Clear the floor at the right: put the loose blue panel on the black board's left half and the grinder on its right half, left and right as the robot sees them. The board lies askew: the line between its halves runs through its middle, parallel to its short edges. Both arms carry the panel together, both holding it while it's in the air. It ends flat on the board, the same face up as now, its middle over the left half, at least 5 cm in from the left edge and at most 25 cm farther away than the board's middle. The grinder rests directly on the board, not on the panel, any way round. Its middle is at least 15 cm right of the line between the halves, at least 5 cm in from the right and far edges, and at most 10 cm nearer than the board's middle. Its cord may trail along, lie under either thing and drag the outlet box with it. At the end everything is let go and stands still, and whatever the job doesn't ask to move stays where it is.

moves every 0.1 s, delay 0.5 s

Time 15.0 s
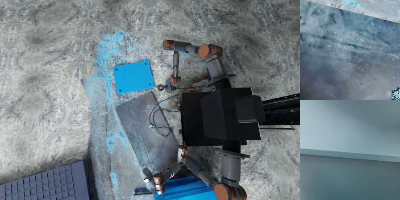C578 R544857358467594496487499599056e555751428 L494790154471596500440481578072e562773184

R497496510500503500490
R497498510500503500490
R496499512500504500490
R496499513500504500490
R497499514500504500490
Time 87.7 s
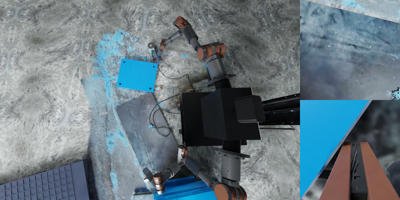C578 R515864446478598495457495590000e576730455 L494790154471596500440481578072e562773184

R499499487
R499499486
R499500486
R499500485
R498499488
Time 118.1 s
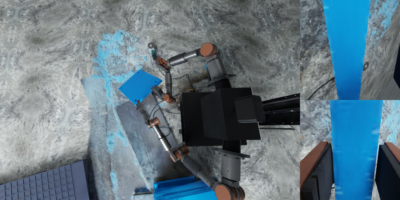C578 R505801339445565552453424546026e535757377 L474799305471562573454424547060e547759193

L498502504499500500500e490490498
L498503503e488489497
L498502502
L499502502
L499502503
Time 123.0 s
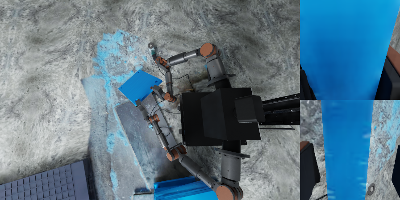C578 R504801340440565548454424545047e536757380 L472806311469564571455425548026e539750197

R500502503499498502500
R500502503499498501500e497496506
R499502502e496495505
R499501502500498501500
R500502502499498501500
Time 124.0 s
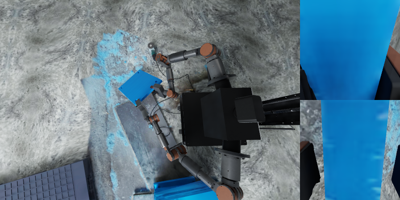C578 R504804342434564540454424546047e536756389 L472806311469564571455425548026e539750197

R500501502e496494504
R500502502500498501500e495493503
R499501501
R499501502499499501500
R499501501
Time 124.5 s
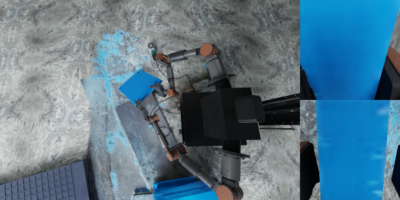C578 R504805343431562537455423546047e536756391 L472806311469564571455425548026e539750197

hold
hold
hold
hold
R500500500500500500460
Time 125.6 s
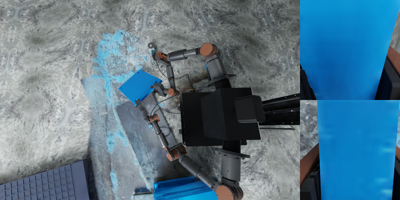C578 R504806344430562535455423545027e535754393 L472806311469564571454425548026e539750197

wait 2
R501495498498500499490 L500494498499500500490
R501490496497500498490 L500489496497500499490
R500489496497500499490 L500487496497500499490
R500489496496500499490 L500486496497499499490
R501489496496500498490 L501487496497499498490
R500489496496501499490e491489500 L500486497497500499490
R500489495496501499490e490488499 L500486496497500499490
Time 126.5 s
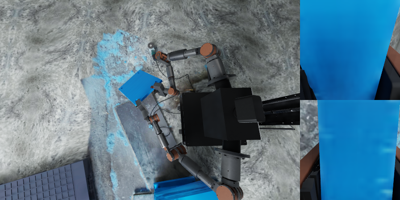C578 R504805344430563534454424546027e535754393 L472804311469565570453426549026e539750196

R500488495495500499490 L500485496497500499490
R500488496495500499490 L500486496496500499490
R500489496495501499490 L500486496496501499490
R501489495495501499490e491488498 L500485496497501500490
R500490496496501499490e490486498 L500488497498500500490
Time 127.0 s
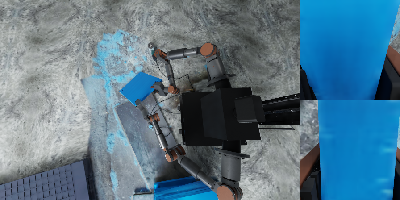C578 R504798341432568530450429550026e532750394 L473797308471571564449432553026e536746196

R499490495496501500490 L500489497497500499490
R500489495495501499490 L500487496496500499490
R501490495495501498490 L499485496497500499490
R501489495495501499490e490485499 L500486496497500499490
R501489495495501499490e489481499 L500485496496500499490
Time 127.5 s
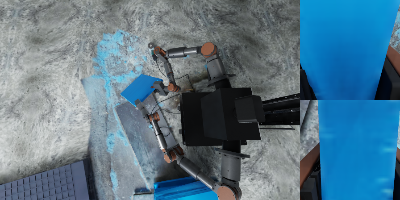C578 R505793339434571525448433553026e529745394 L474791306473575560446437556026e533742196

R499491496496501500490 L500489497
R500492496497501499490 L500490497498500500490
R501490494496501498490 L500488495497500499490
R501489493495501498490e491483500 L500486494497500498490
R501489494495501498490e490480500 L500486494496500498490
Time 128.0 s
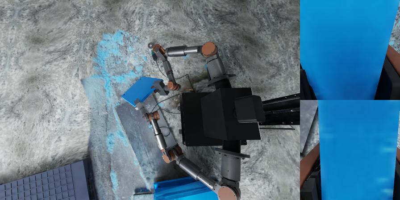C578 R505787337437575519445439557026e525740395 L474784303476581554444443560026e531737197

R500487494495501499490 L500486495496500499490
R500492496497501499490 L500490498
R501493495497501498490 L501491496499500499490
R502490493496500497490e493484498 L502489493497500497490
R502489492496500498490e491480498 L501487493497500498490e494484500
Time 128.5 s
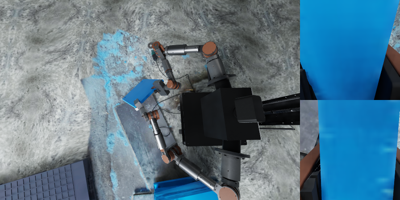C578 R506782333440579514442445561026e522734394 L475778300479585549441449563026e529731198

R501487492496501498490 L501487494497500498490
R502488492496501497490 L501488493497500497490
R501491494497501498490 L500490495
R502491493497500498490e495486498 L501491494498500498490
R503490491497500497490e494484497 L502490492497500497490
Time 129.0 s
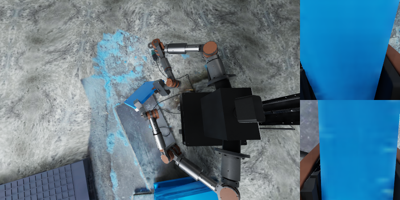C578 R508778330444582508439452563026e519728394 L476773297482588544439455565026e527726199

R502489492497500497490 L502489492497500497490
R503489491497500497490 L502490492497499497490
R503489491497500497490 L502489492497499497490
R502491492497500498490e496487498 L502491494
R502493492497501498490e496486497 L500492493499500498490
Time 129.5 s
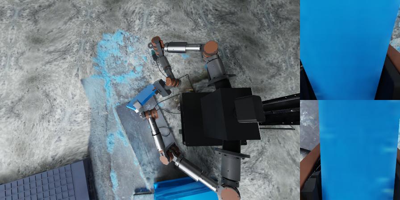C578 R509772326449586504437459566025e517722393 L478768293487591539437462568027e525720199

R502492490497501497490 L501493490498501497490
R502491488497501497490 L501492490497501497490
R503491489497502497490 L501492490498501498490
R503492489497502497490 L501492491498501498490
R501495493498502498490e497489497 L500496495
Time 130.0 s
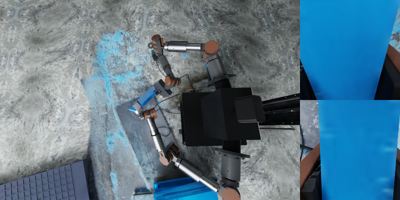C578 R511768322453588500434465567025e516718392 L479763289492593535434468568027e524716200

R500496492e497488494 L498497494500501499490
R500495489499502499490 L499498490500501498490
R501496486499502498490 L499498488499501498490
R501496486499502498490 L498498489499502498490
R501495486499502498490 L498497489
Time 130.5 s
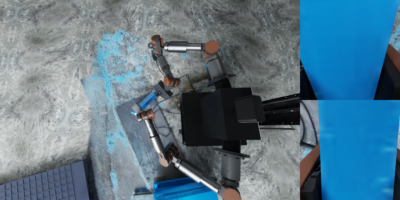C578 R512764316458591496433472569025e514716388 L480760284497595531433475570027e522712199

R501497491 L499498493
R501498491499502499490e498492492 L498500493500501499490
R500498488499503498490e498492488 L498500490500502498490e496497491
R499497486500503499490 L498500488501502498490
R500497486500503499490 L497500488501502499490
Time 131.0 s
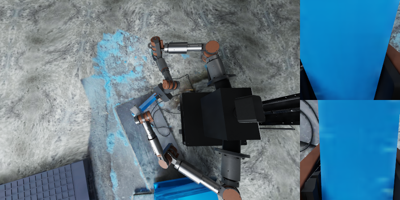C578 R513763310461592496434475571025e513713383 L480759279501595530434478572027e521711196

R501497486500503498490 L497500489500502499490
R501498489 L498500492
R500498488499502499490 L497500491501502499490
R498498487500503499490 L496501489
R499499486500503500490 L496501489501502499490
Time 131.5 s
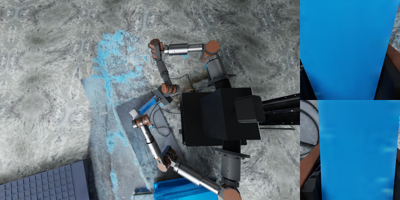C578 R513762304463593497435476572025e512711376 L479758274504595530436479574027e520711192

R499499485500503500490 L496501489501503499490
R499499486500503499490 L496501489
R500499488 L497501491500501500490
R498500489500503500490 L496502492501502500490
R496501487501504501490 L494502491502503500490
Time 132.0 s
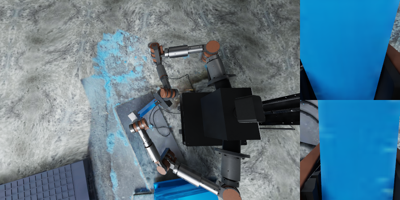C578 R513761298466594500437477574025e512711369 L478759268507595531438480576027e518712188

R497501486501504501490 L493502490501503501490
R497501486501503500490 L494502490501502501490e501507496
R496501487501503501490 L494502490502502500490e501508496
R497501487501503501490 L494503491502503500490
R498500492 L496501495
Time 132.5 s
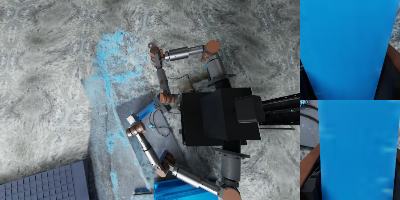C578 R512761291466594502440477576025e513711361 L476760263509594532440479578027e518713184

R498501493500502501490 L496501495501501501490
R497502491501502501490 L495503494502501501490
R496502491501503501490 L495503493502502501490
R497502491501503501490 L495503494
R497502492 L495502495501502501490
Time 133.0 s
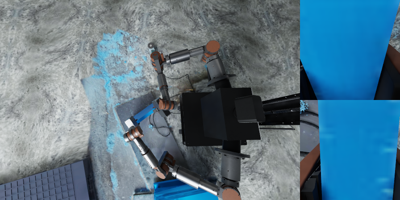C578 R510762285465594506444474579025e515710352 L473761258510594534445477580027e517715181

R497501493501502501490 L496502495
R498501494 L496502495501501501490e502507499
R499501494501502501490e504504492 L497501496e502508499
R498500497 L499501499501501500490
R499501496 L498501499502501500490
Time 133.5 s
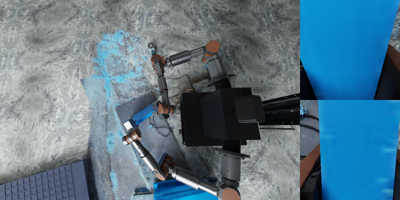C578 R508764280464593509447471580025e516710347 L470762254509593536447474581027e517717178

R498502497501500501490 L498503498
R498502497 L498503498501500501490
R499502497 L498502498
R498501498501501501490 L498502498501501501490
R499501497 L498501499
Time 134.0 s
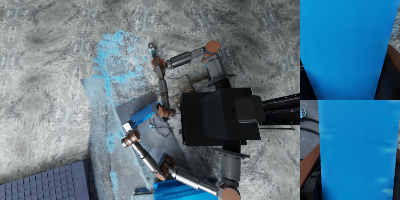C578 R507764278463592512448469580025e518711343 L468763253509592537449472581027e517719177

R499501497 L499502499501501500490
R499501498501501501490 L499502499
R499500498 L499501499501500501490e502507500
R499501499 L499501499e503508500
R498501500 L499502500502500500490
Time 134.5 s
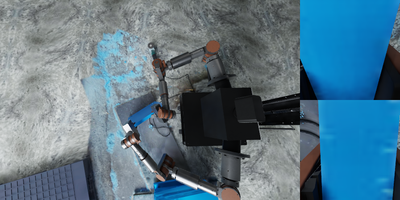C578 R506766277462591514450467580025e518711341 L467764252508592539450470581027e518720176

R499501500501501501490 L500502501
R499502500 L500502500
R499502499 L499502500501500501490
R499501499501500501490 L499502500
R499501500 L500502500501500500490
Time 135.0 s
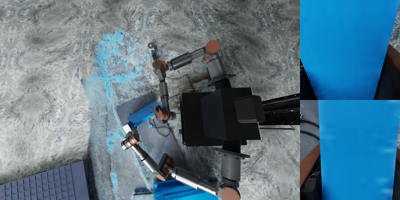C578 R506767276462591515450465579025e519711339 L467766251507591540450468581027e518722175

R500501499 L499502500502500501490
R499501500
hold
hold
hold
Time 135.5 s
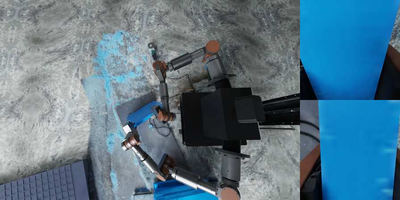C578 R505768276461590517451464579025e519711339 L466767251506591542451466580027e519724174

hold
R501501498 L501501499
R501502497 L502502498
R501502497 L501502498
R502501498 L501502498
R502501498 L501502498
R501501498 L501502498
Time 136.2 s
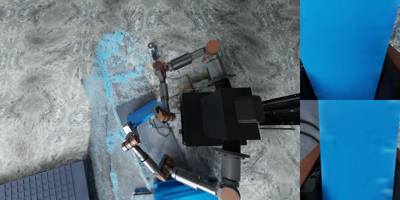C578 R505768276460590518450463578025e520711338 L466767251506590543451465580027e519726173

R501501499 L501501498
R501501498 L501501498
R501501498 L501502498
R501502498 L501502498
R501502498 L501502498
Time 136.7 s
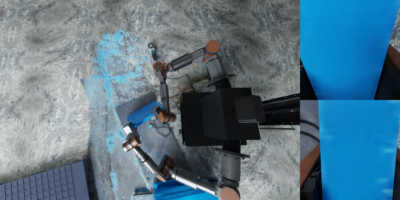C578 R506769275460590518451463579025e520712337 L467768250506590543451465580027e519727172

R501501498 L501502498
R501502498 L501502498e502504503
R501502498 L501502498e502505504
R502501498 L502501499
R502502498 L502502498
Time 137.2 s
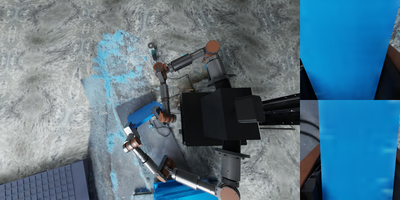C578 R506769274460590518450462578025e521712336 L467768249505590544451464580027e520728171

R501501499 L501502499
hold
hold
hold
hold
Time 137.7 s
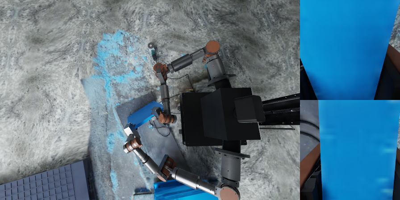C578 R507770273460590518450462578025e521712335 L468769248505590544451464579027e520730171

R500501500500501501533
R500501500500501501533
R500500500502496499520
hold
hold
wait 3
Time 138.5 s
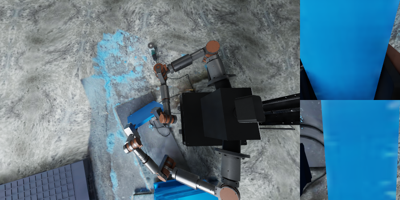C578 R506770272459590517453463580058e521712335 L468769248505590543451464579027e520730171

hold
hold
R503495499500500500514
R505489498500500500514
R505487497
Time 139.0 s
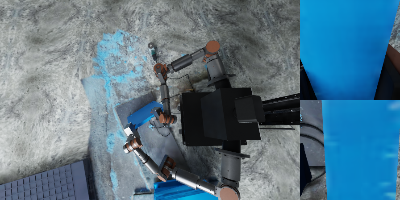C578 R506770272459590517452463580058e521712335 L468769248505590543451464579027e520730171

R505488497
R506488497
R506487497
R505487497
R504490497
R501495504
